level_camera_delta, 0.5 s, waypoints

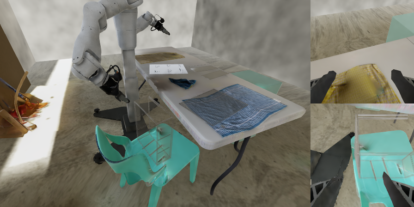R -161 417 682, 49 81 32, 53 0 -84, 62. L 140 234 1698, 83 56 3, 5 -1 -100, 82. Camera 471, 0 55 84, 100 0 0

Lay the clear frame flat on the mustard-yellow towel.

R539583540500500499499
